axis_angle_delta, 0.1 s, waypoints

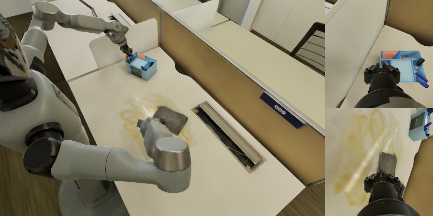R 472 -94 28, 47 33 -82, 67 47 57, 9. L 576 518 87, 32 12 -94, 42 -91 3, 15. Camera 165 -551 976, 32 49 -81, 84 -54 0

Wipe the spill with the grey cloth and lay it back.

right position: 0.6 7.7 0.1; rotation: 0.04 -0.06 1.00 8.1; gripper: 0.0
left position: 0.0 0.1 0.0; rotation: 0.25 0.64 -0.73 0.3; gripper: 1.5
